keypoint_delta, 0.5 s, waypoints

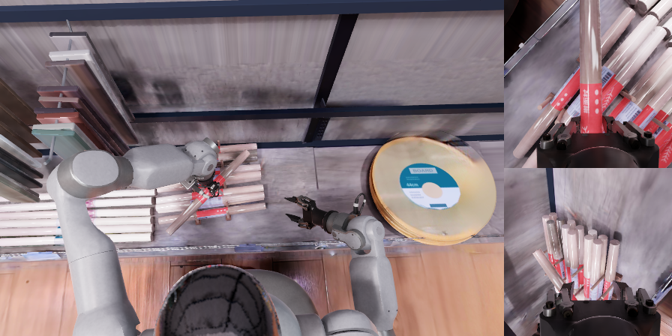R 130 1209 345, -65 63 43, 12 64 -76, 57. L -139 1261 419, 1 100 1, -75 0 67, 30. Camera 1412, 1 93 37, 100 -1 0

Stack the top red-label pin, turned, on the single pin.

R500501501499496502500502496 L503498465517500458479500538
